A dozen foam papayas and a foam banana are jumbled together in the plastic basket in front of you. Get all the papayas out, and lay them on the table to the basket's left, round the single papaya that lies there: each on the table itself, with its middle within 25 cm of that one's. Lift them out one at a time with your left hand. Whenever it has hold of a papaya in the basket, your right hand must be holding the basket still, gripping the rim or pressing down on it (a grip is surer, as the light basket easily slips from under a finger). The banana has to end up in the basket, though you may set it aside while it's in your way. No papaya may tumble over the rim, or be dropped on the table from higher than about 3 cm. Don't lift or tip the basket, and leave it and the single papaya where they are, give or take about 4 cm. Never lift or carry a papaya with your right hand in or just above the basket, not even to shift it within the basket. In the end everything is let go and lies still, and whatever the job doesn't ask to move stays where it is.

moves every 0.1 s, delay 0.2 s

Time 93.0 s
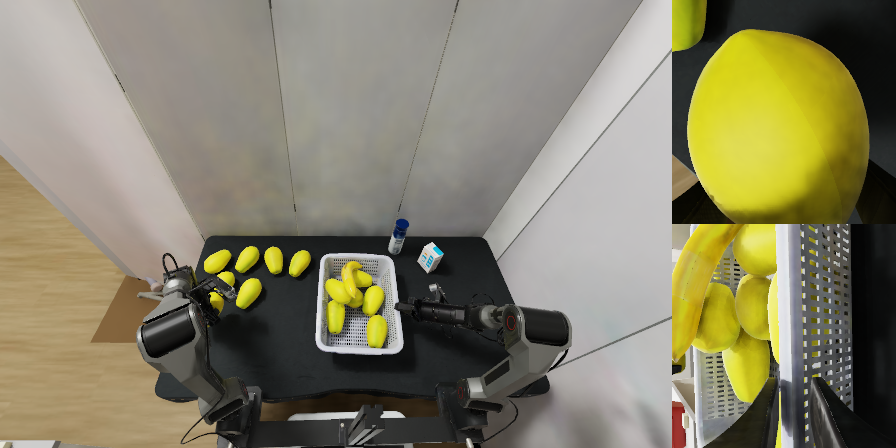C550 R552723352422551536555584499014 L398727344495600497584502446064

L481524503
L485521504
L487518503
L489515502500500501490
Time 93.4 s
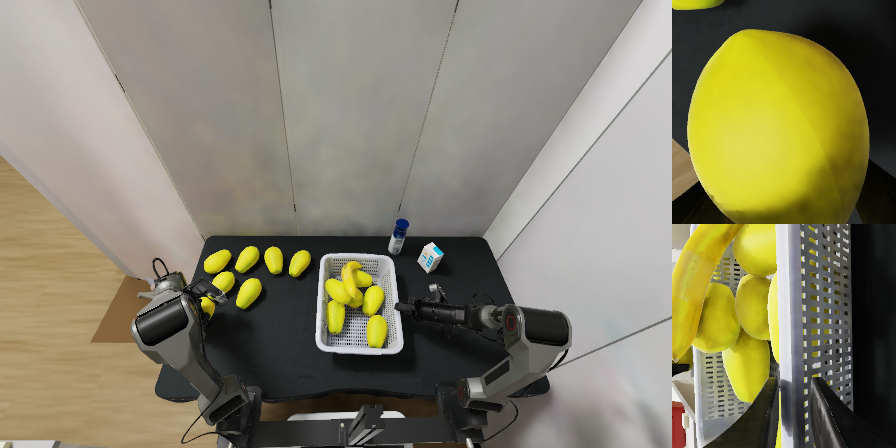C550 R552723352422551536555584499014 L391735344494600497584503446064

L492511502
L495510503
L496511503
L497512503
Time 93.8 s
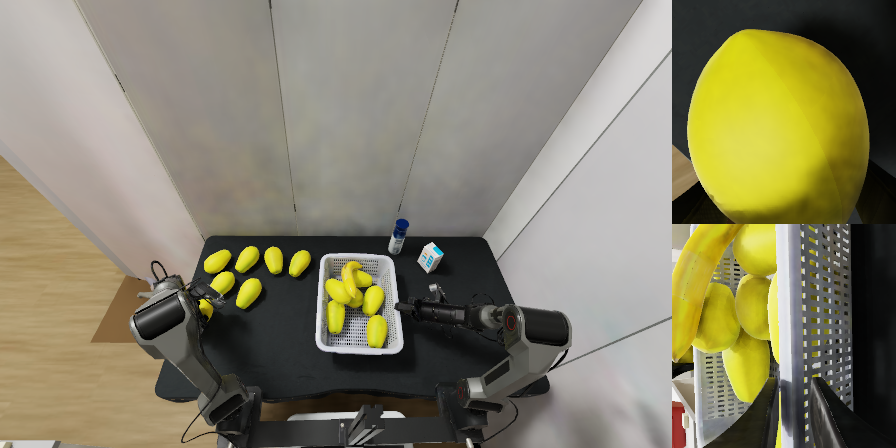C550 R552723352422551536555584499014 L389737343494600497584503446064

L497513502
L498512501
L499510500
L499508499
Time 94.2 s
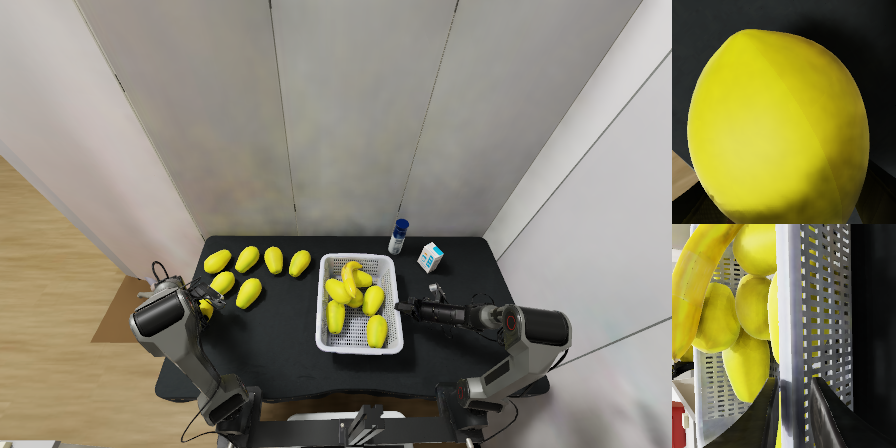C550 R552723352422551536555584499014 L388739344493600497584504446064

L499507499
L500506499
L500506499
L500506499
L500505499
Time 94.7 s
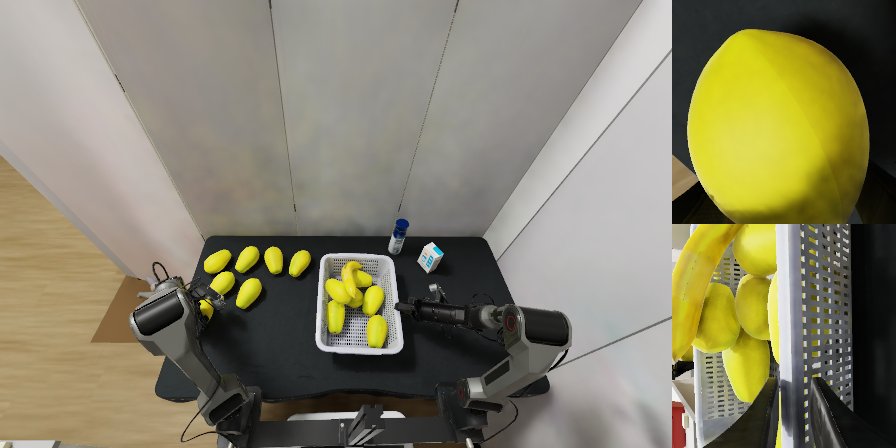C550 R552723352422551536555584499014 L388740344493600497584504446064

L500503500
hold
hold
hold
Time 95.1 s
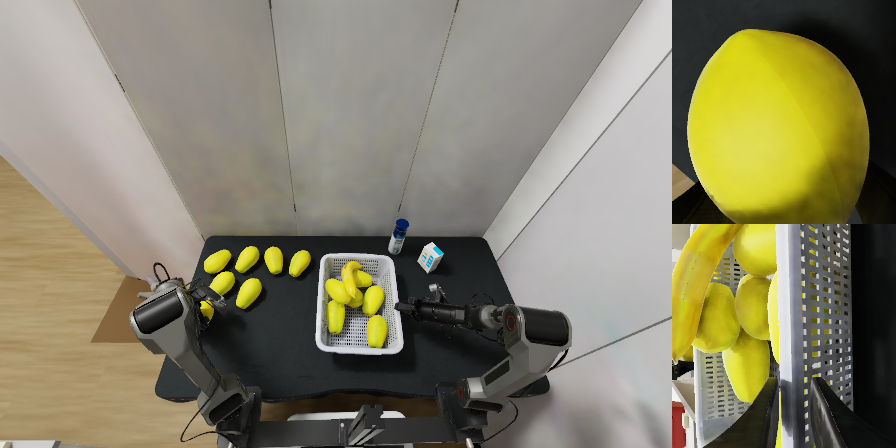C550 R552723352422551536555584499014 L388741344494600497584504446064

hold
L500500500500500500515
L500500500500500500515
L500491500500500500511
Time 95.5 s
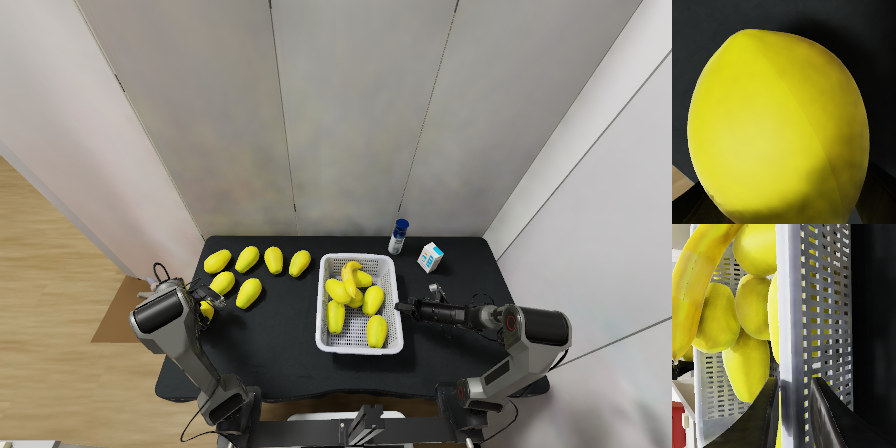C550 R552723352422551536555584499014 L388741344494600497584504446066

L501483500
L504467501
L507452501501499500500
L519442500501498499500
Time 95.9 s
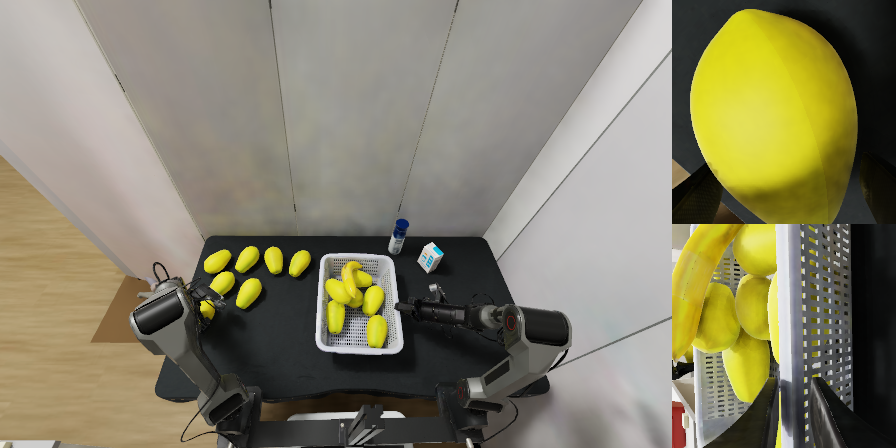C550 R552723352422551536555584499014 L388736344493600497584505446077

L532439499502497497500
L547444498503496494500
L555449498504495493500
L555458497504496492500
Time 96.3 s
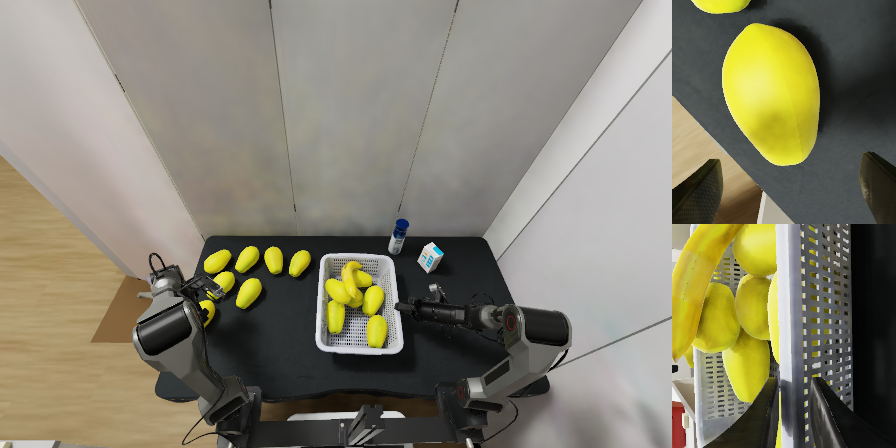C550 R552723352422551536555584499014 L395720344493600499585505448077

L553464497503496492500
L550472497503498492500
L549478497503499493500
L546481497503499493500
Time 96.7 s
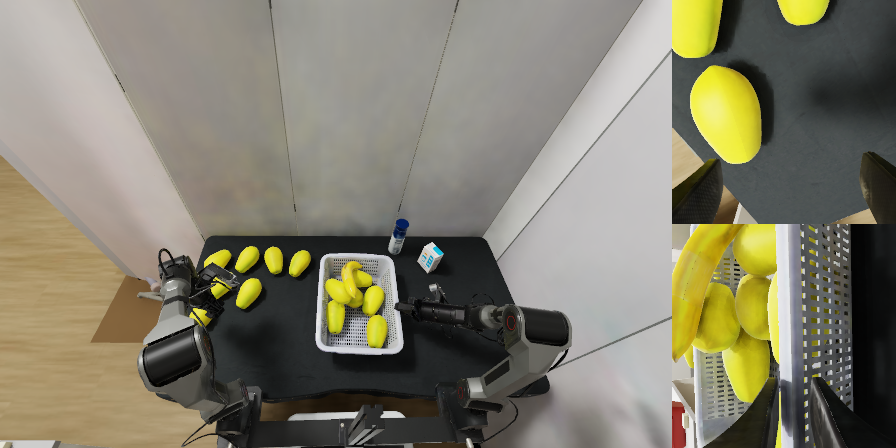C550 R552723352422551536555584499014 L411708345500600503587502451077

L547488495502500492500
L548493494501500491500
L548496494500500491500
L549498494499501491500
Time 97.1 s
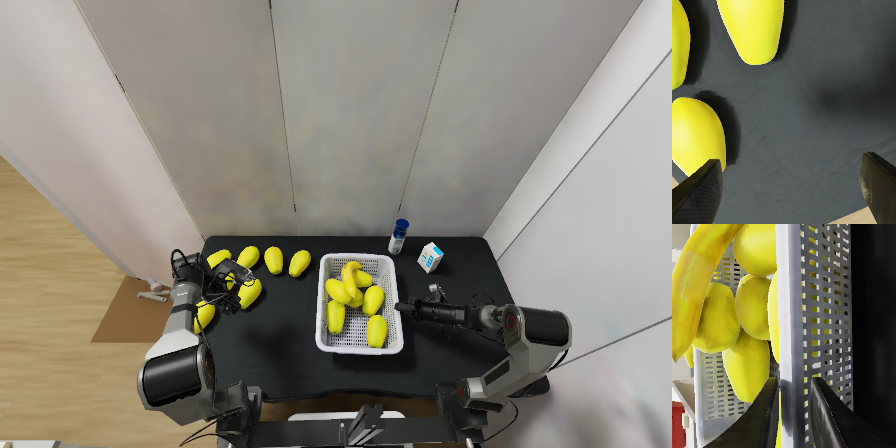C550 R552723352422551536555584499014 L425704345506600508587499451077

L549500494499501491500
L548501494499501491500
L548502495498501491500
L548502497498501491500
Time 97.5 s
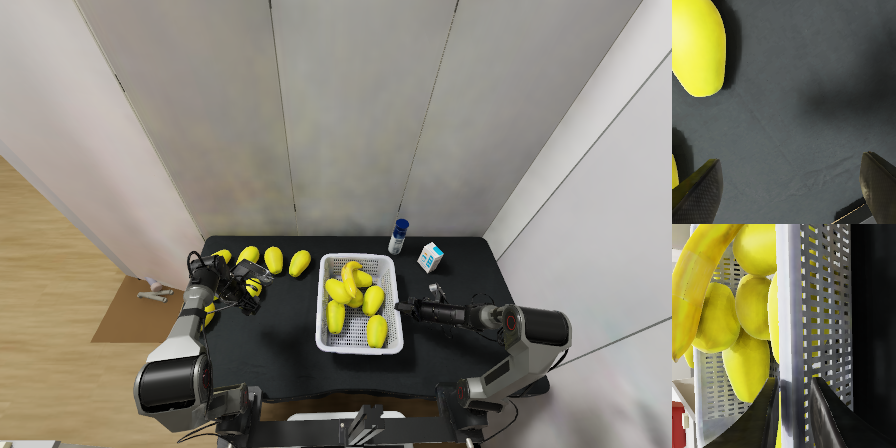C550 R552723352422551536555584499014 L440705344514599506586491450077

L546502498498500492500
L547503498497500492500
L547504497495500492500
L547504498495500492500
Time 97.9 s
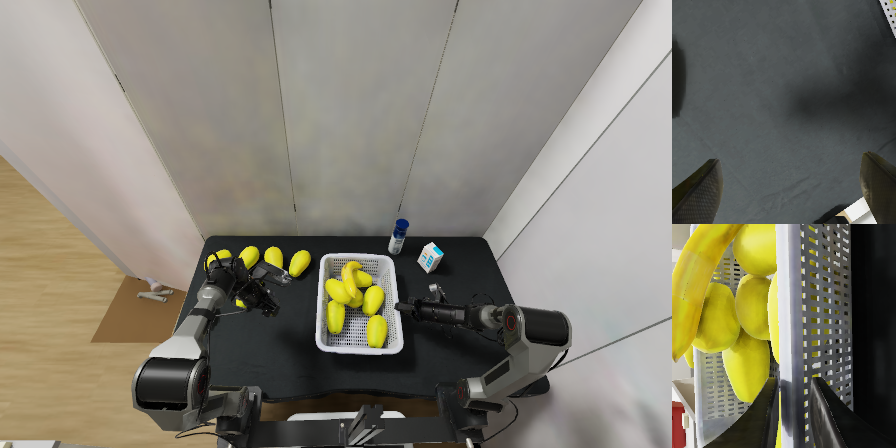C550 R552723352422551536555584499014 L455705343522598503584483449077

L547503499495499492500
L548501500496499493500
L547500501496499493500
L548500501495498493500
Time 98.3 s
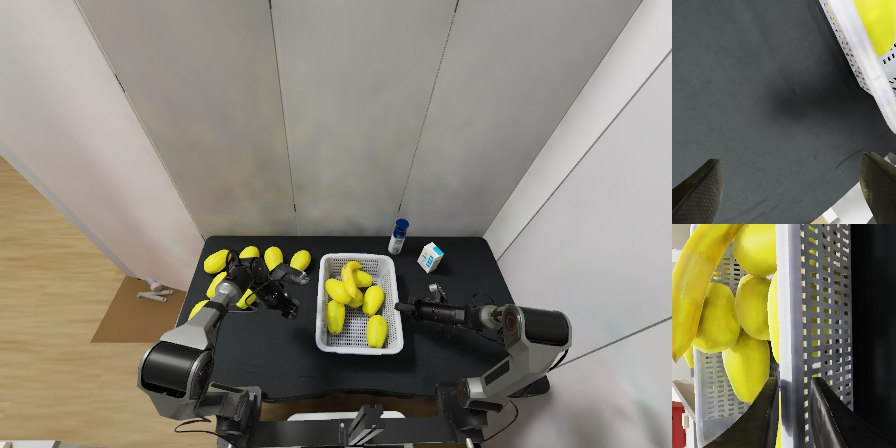C550 R552723352422551536555584499014 L469708342528596497583474450077

L549500500495497493500
L548500500495497494500
L548500500495496494500
L549500500494496494500
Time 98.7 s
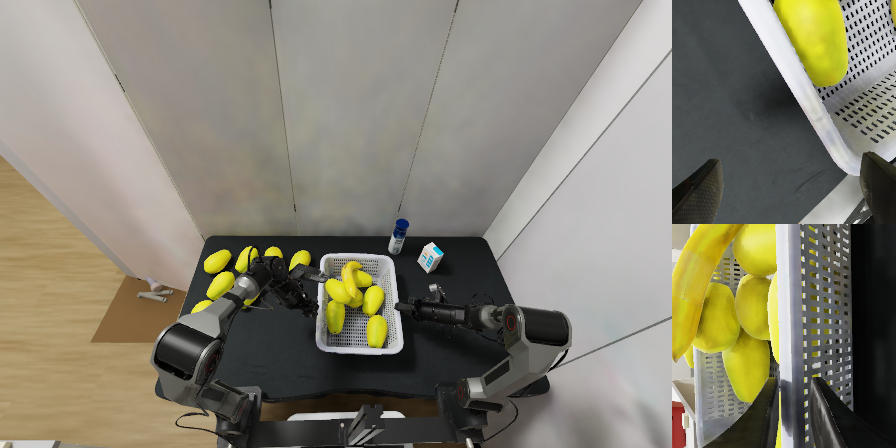C550 R552723352422551536555584499014 L485710342533594491582466454077

L548500499494496494500
L548500499494495494500
L549500498494494494500
L548500499495494494500
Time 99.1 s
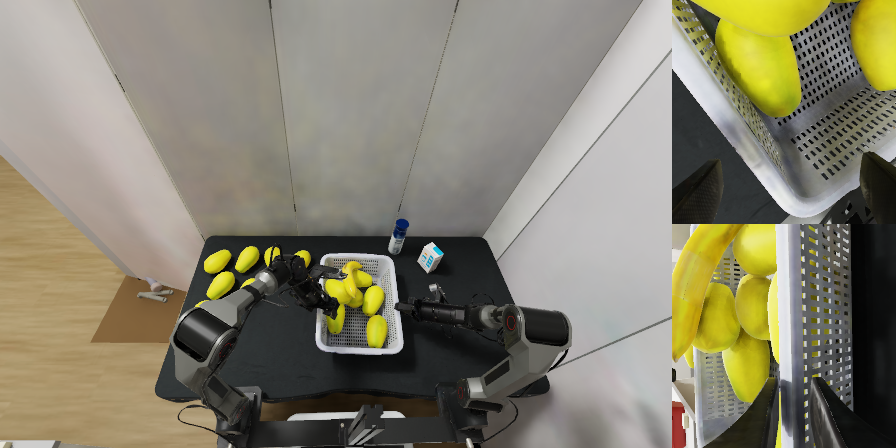C550 R552723352422551536555584499014 L497711342537592487582461459077

L545499499495494494500
L539498499496495495500
L533497499496496495500
L528497499497496496500
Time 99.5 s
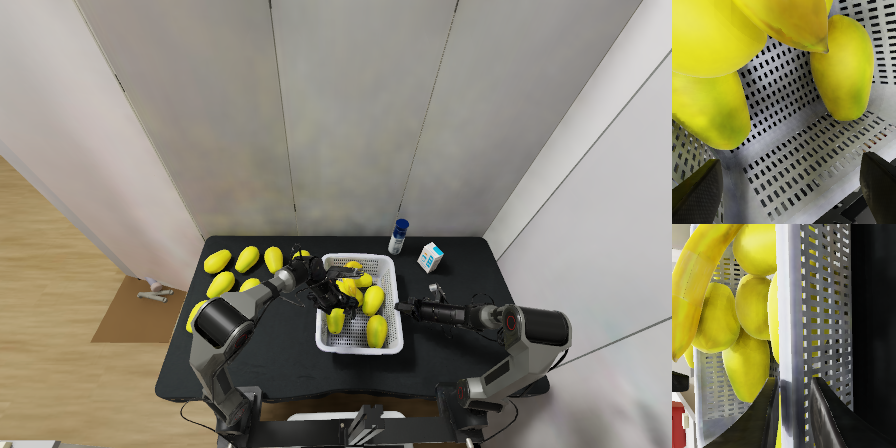C550 R552723352422551536555584499014 L512713342542589484583455468077

L523497500497497496500
L520496500498497496500
L516496500499498497500
L515496500499499497500
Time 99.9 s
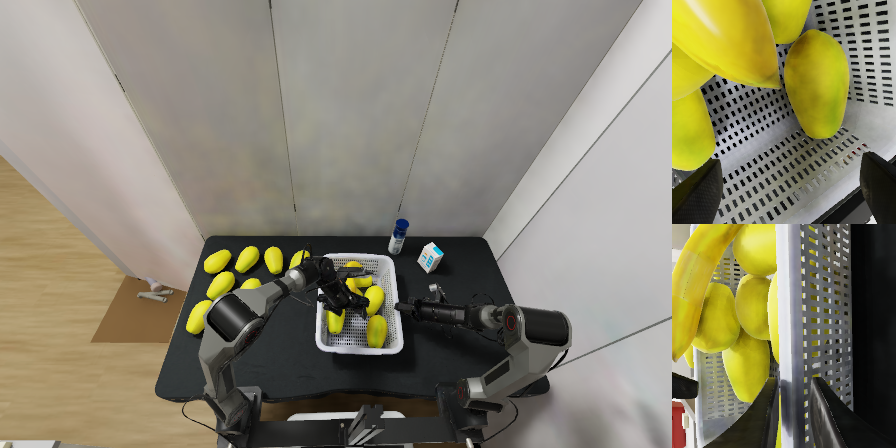C550 R552723352422551536555584499014 L518714342544588483583452472077

L515496500499499497500
L515496499499498497500
L515495499499498497500
L512495499499499497500
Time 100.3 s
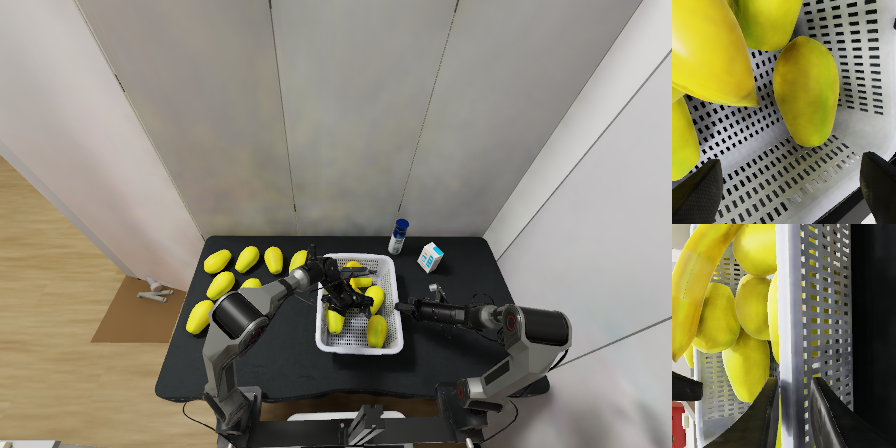C550 R552723352422551536555584499014 L521714342545587482583451474077

L509495500
L507495500
L506495500
L506495500
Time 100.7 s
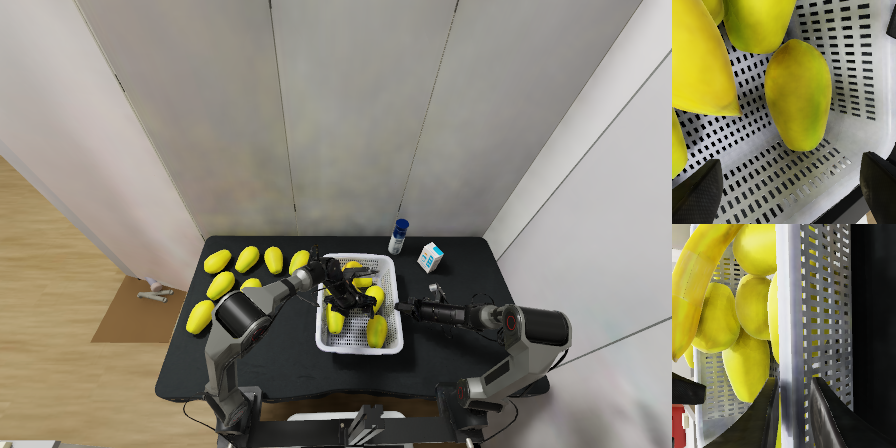C550 R552723352422551536555584499014 L522714342546587482583451476077

L505496500
L503497500
hold
hold
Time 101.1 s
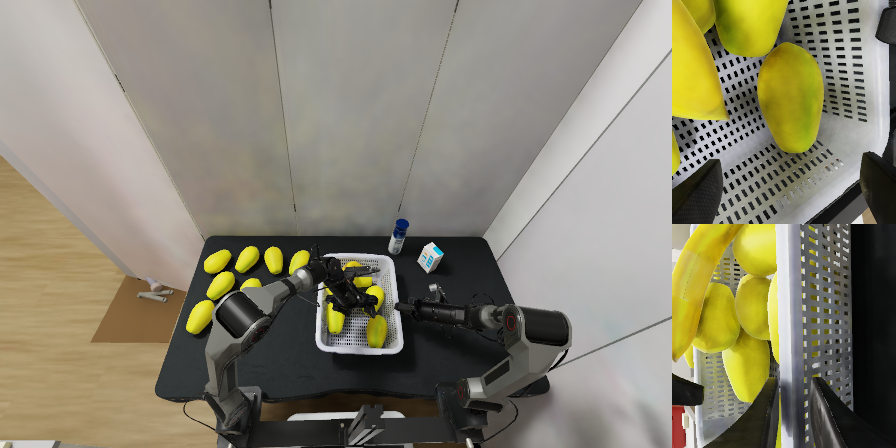C550 R552723352422551536555584499014 L523713342548586482583449475077

hold
hold
L509506496500503502500
L518512492499505503500
L521524490499505503500
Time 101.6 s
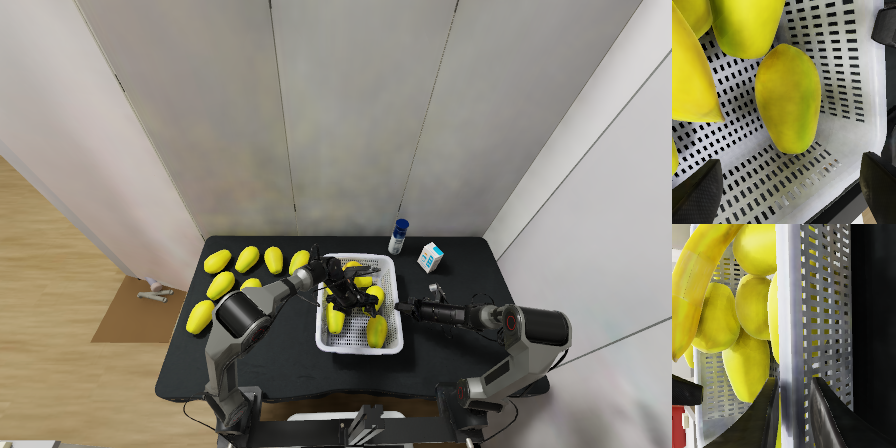C550 R552723352422551536555584499014 L525713342547586482582449474077

L518533490499504503500
L515537493499502502500
L515538495
L515539495
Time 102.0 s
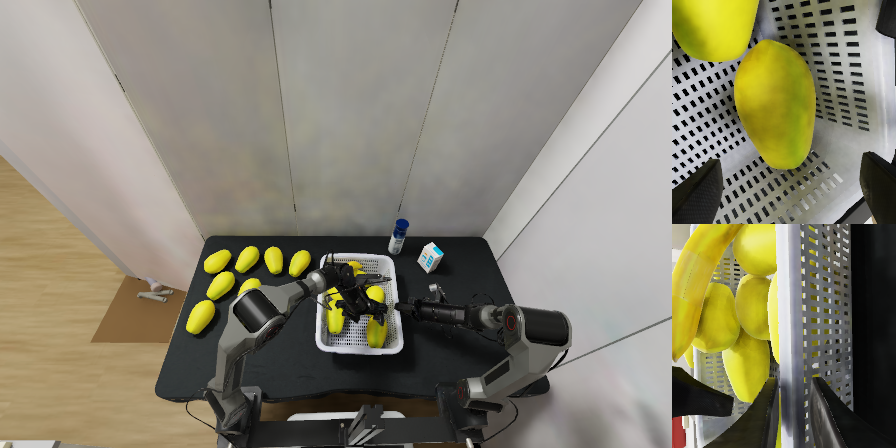C550 R552723352422551536555584499014 L531722339544587477582451470077

L513537495
L509530495
L506523496
L503514497
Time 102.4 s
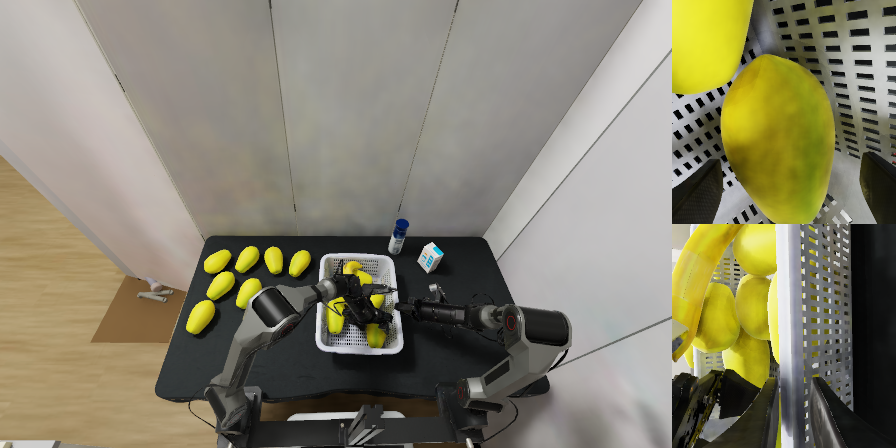C550 R552723352422551536555584499014 L536734337544587477582451470077

L500508498
L498504499
L497503499
L497503499501500501467
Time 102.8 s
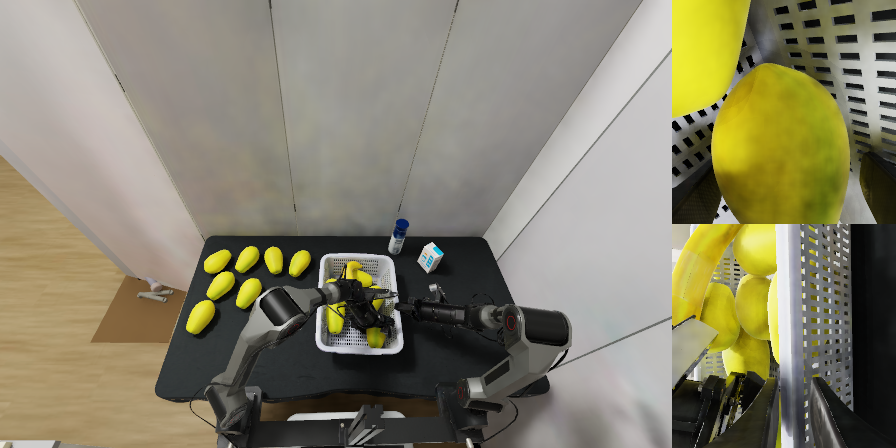C550 R552723352422551536555584499014 L538737337545587478581450470077

L497503499500500501467
L499501498500500501480
L499501498500500501480
L499501498500500501480
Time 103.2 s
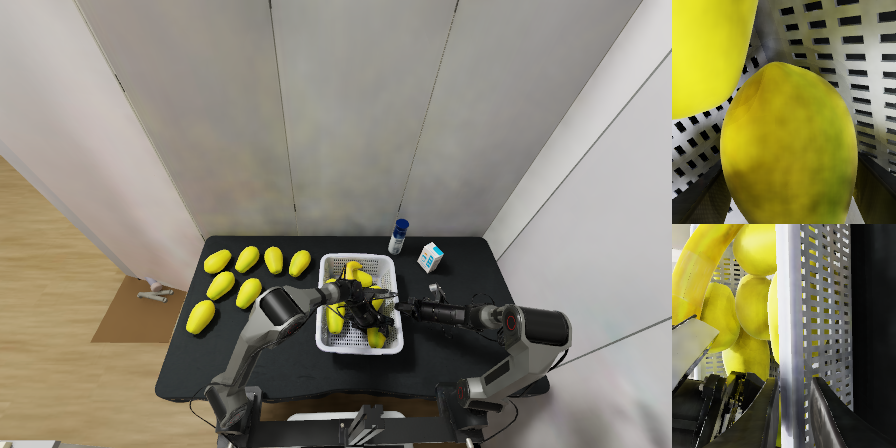C550 R552723352422551536555584499014 L537737337544587478582451470066

L497493498
L496485497
L495467497
L495451497
L493436499
L492428502
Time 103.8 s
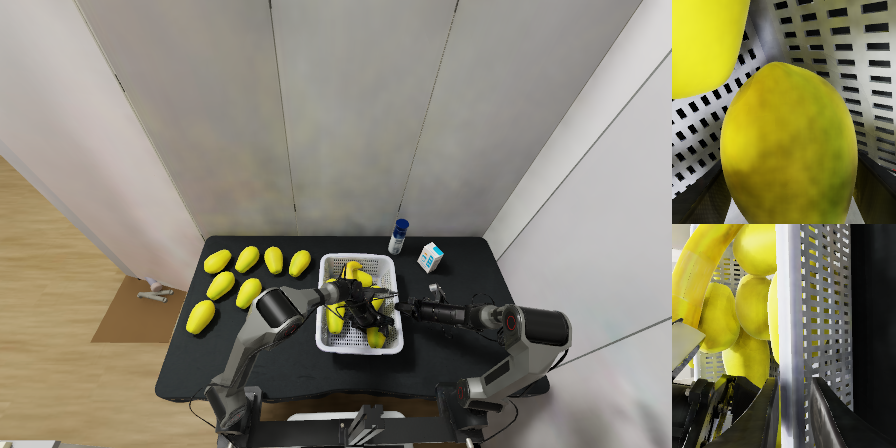C550 R552723352422551536555584499014 L536729336543588478582452470066

L481433507
L470441512
L468457514
L471469513
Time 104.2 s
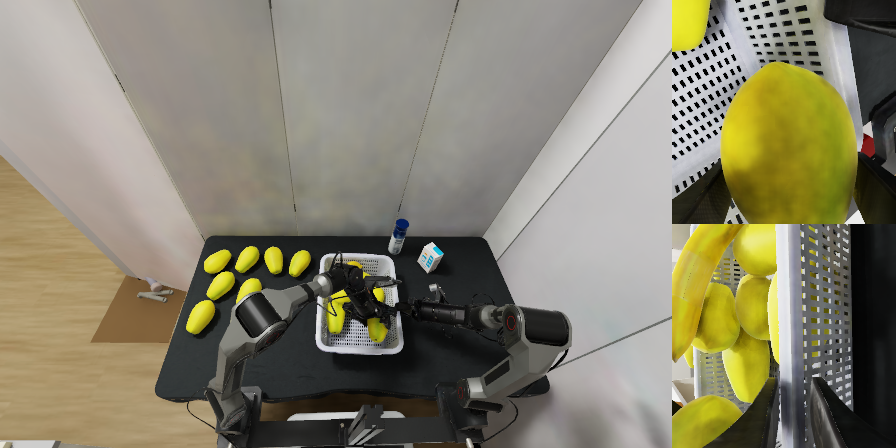C550 R552723352422551536555584499014 L531709337544587478582451470066

L482481509
L491487505
L495491503
L496492504
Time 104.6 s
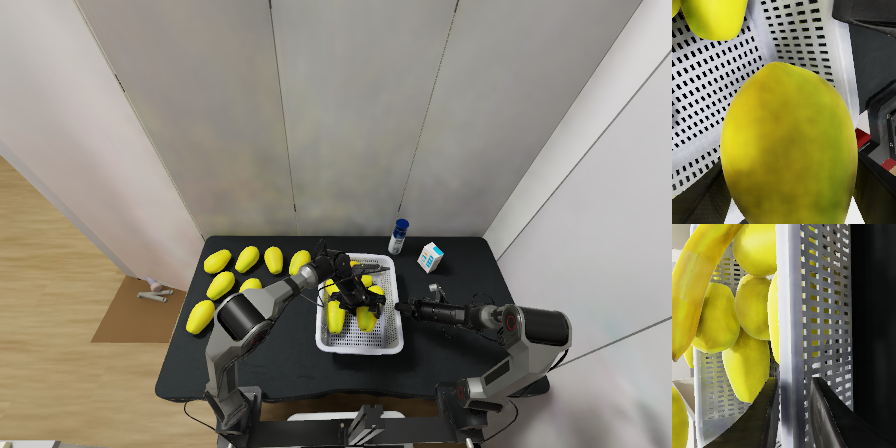C550 R552723352422551536555584499014 L526705339544587478583451471066

L497492504
L497492504
L498493503
L499495503
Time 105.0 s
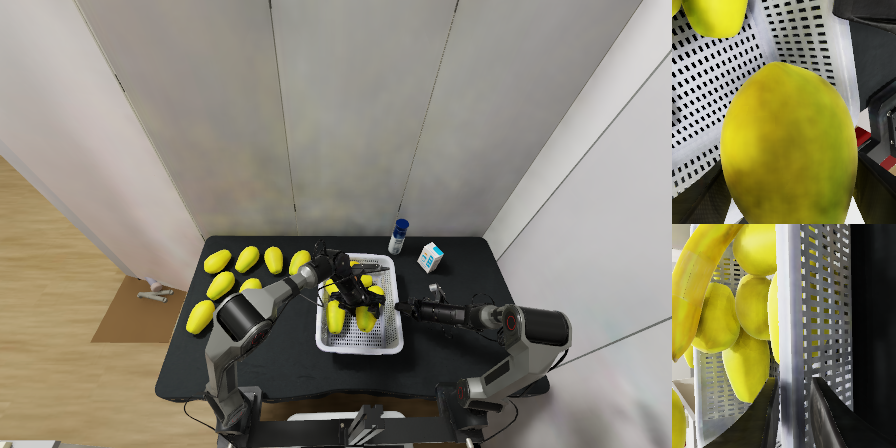C550 R552723352422551536555584499014 L525704339544587478582452471066

L499498502
L500499501
L500500500
hold
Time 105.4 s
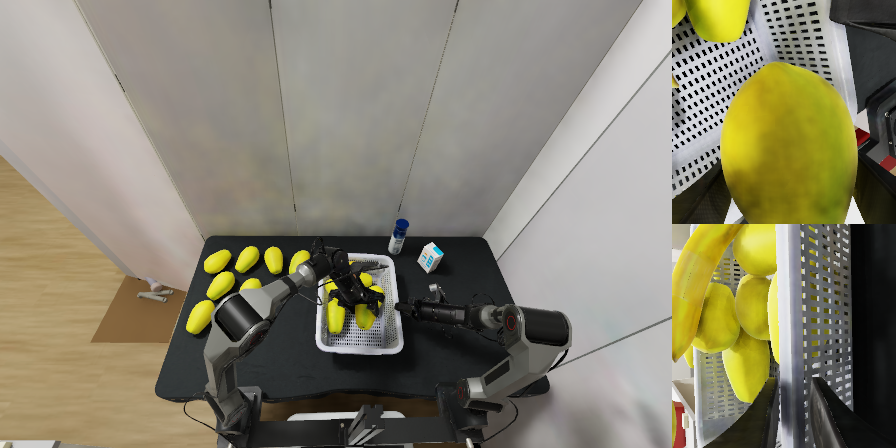C550 R552723352422551536555584499014 L525703340544587479582451470066

L490498502502499502490
L479495506504498503490
L467493508505497505490
L459494510505496507490
L458496510505495507490
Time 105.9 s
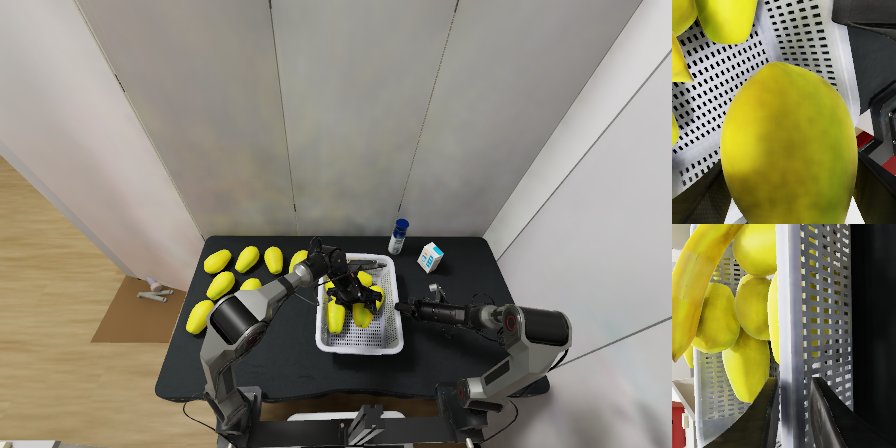C550 R552723352422551536555584499014 L519700342542589484584455469066

L457501510506495508490
L456505510506495508490
L457507510506495508490
L458513509505496507490
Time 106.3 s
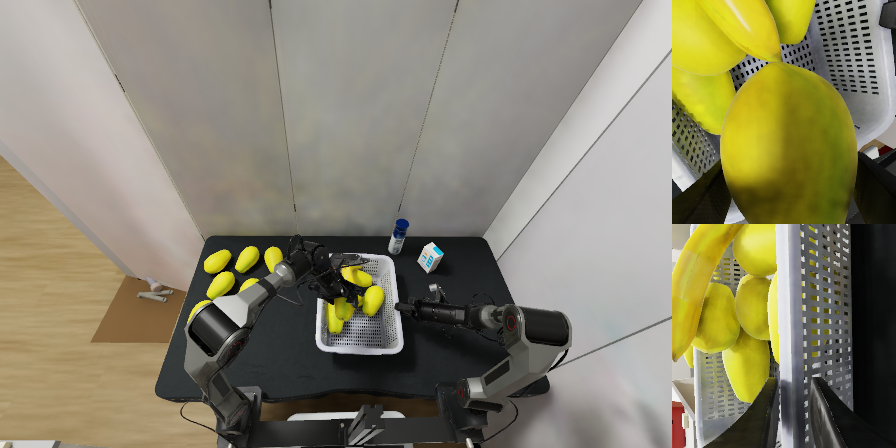C550 R552723352422551536555584499014 L504698345535593493588464470066

L459517510506497507490
L462519512506497506490
L463521514507497506490
L463523514506498506490
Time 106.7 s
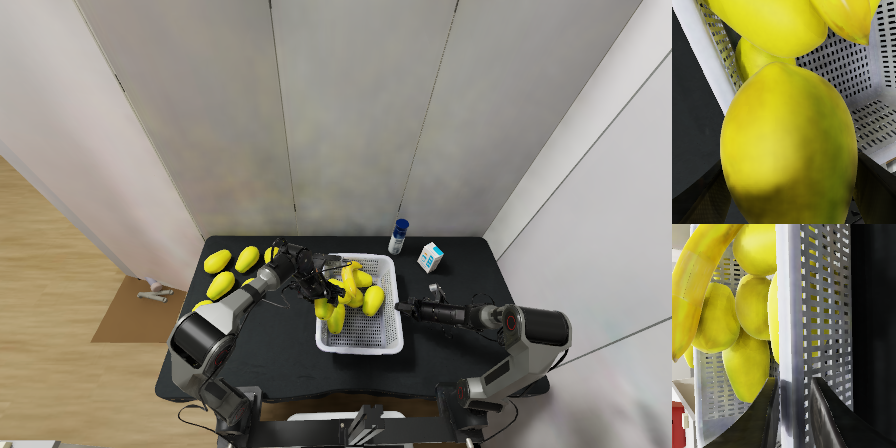C550 R552723352422551536555584499014 L490703347528596498592473471066

L464524513506498506490
L464524513505499507490
L464524513505499507490
L464523513505499507490
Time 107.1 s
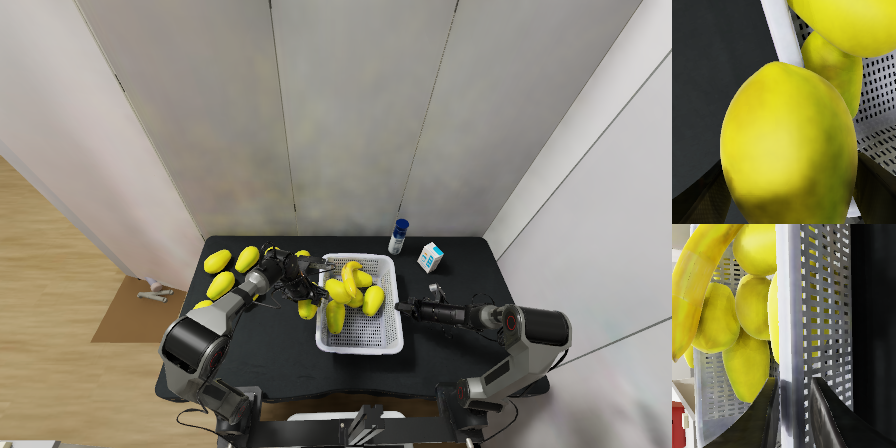C550 R552723352422551536555584499014 L478709350521598503594481472066

L464524513505499506490
L463524513505499507490
L464524512504499507490
L464527512503499507490
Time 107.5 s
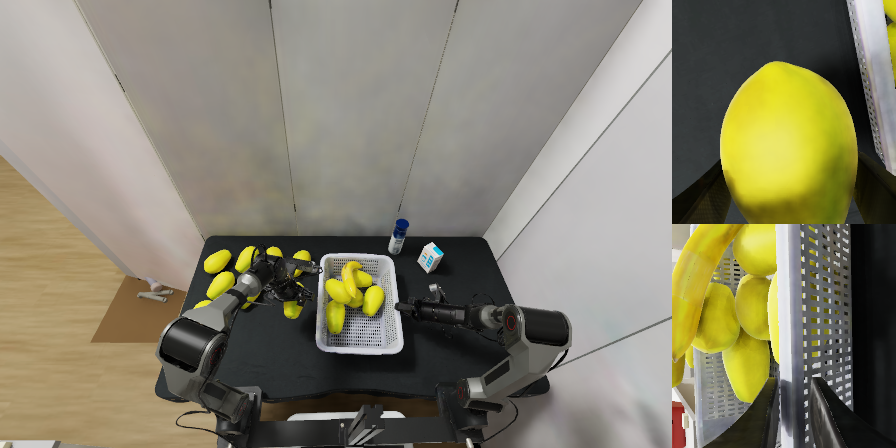C550 R552723352422551536555584499014 L466716354514599508596489473066

L464530512502500507490
L466532511501500506490
L474534509501500505490
L481534506500500504490
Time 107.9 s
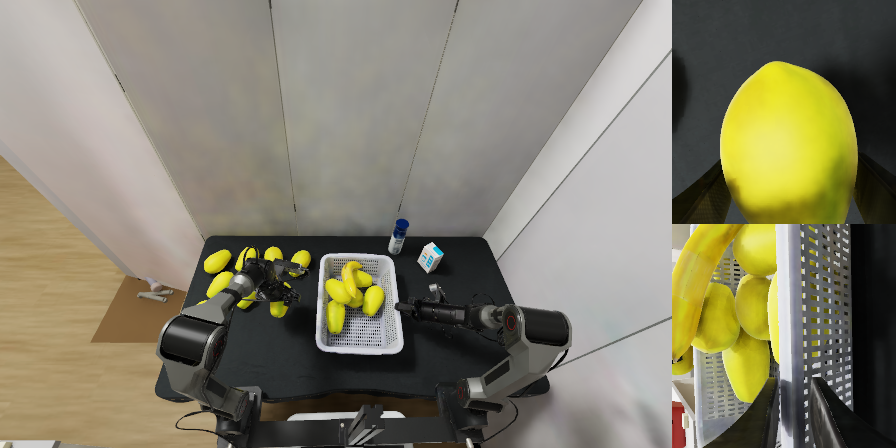C550 R552723352422551536555584499014 L456722357507599510596496473066

L487531504
L491527503
L493523503
L494520502500500501490
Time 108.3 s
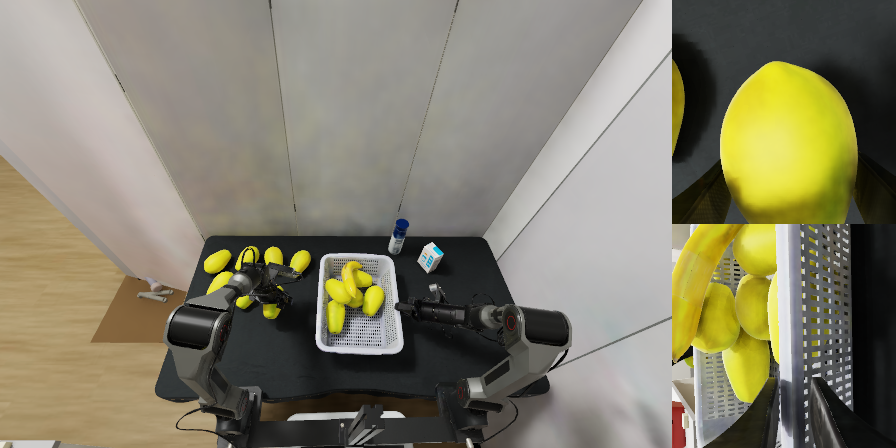C550 R552723352422551536555584499014 L451730358504599510596499473066

L496515500
L497514499
L498514499
L499515498
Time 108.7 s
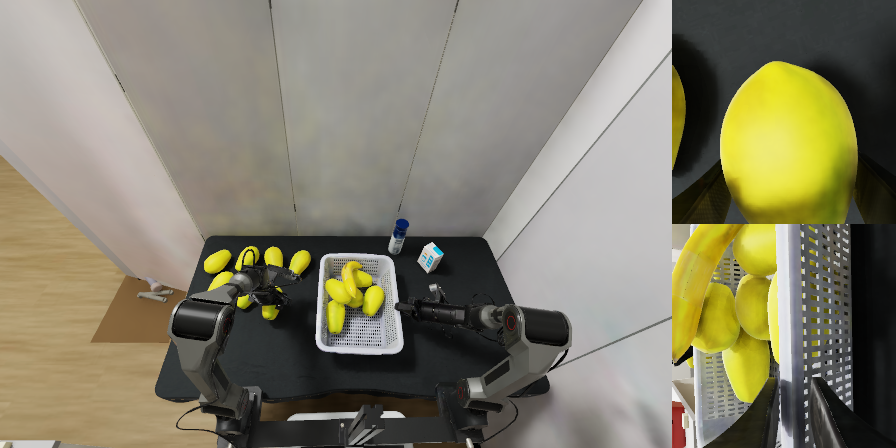C550 R552723352422551536555584499014 L449734359504599511596499473066

L499516498
L499516498
L499513498
L499510498
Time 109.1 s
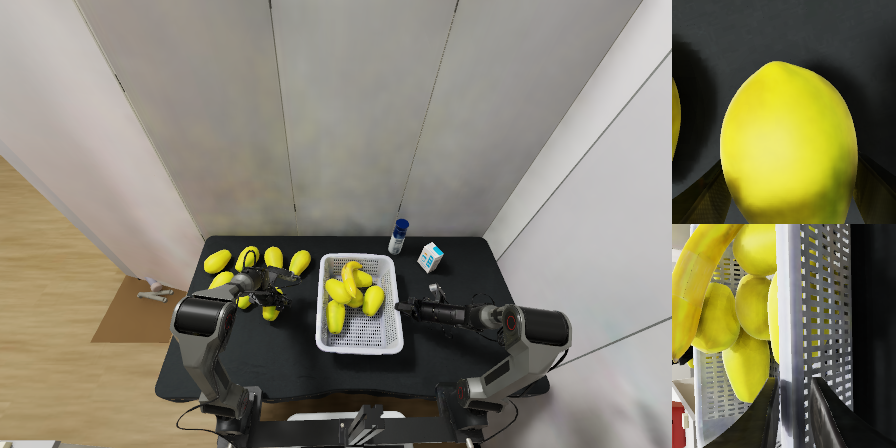C550 R552723352422551536555584499014 L449737360504599511596499473066

L499508498
L499507497
L499507497
L499507497
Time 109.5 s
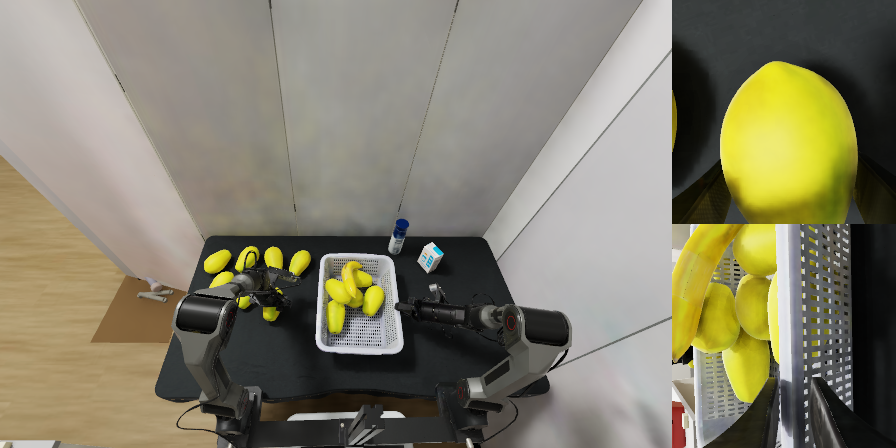C550 R552723352422551536555584499014 L449737360504599511596499472066

L499506498
L500504499
hold
hold
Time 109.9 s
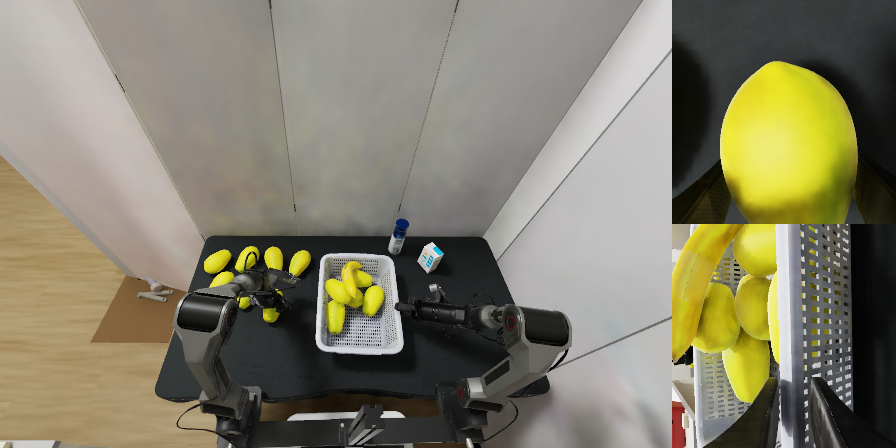C550 R552723352422551536555584499014 L449739359504599510596499473066

hold
hold
L500500500500500501515
L500500500500500501515
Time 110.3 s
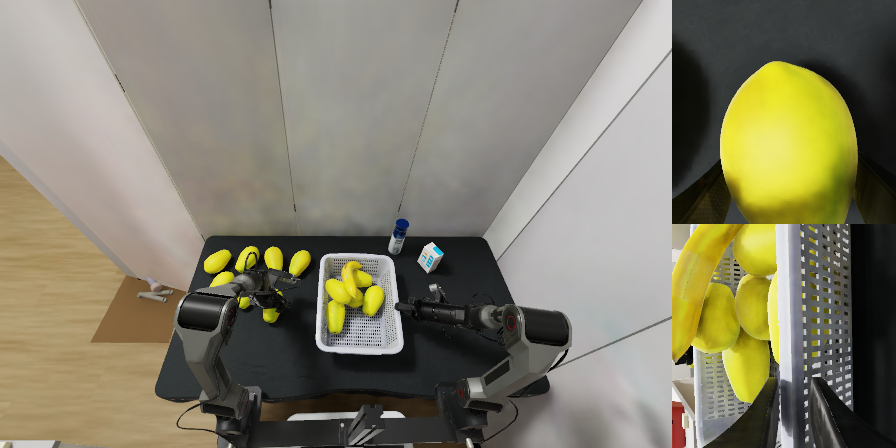C550 R552723352422551536555584499014 L449739359504599510596499473067

L499491499500499500511
L500482497
L506465496500501499500
L512451496500503499500
